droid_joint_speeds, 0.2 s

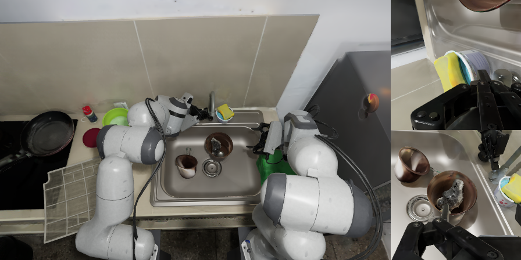R joints -54 -14 36 -155 81 120 23, 448 -252 201, 43 68 -59, 90 -33 28, 87. L joints -10 42 -10 -98 -77 137 46, 645 -84 86, 10 -81 -58, 10 59 -80, 1. Camera -83 14 1208, 50 -1 -87, -3 -100 -1

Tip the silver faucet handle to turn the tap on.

[0.00, 0.00, 0.00, 0.00, 0.00, 0.00, 0.00, 0.00, 0.05, 0.02, -0.01, -0.02, 0.00, -0.02, 0.05, 0.99]
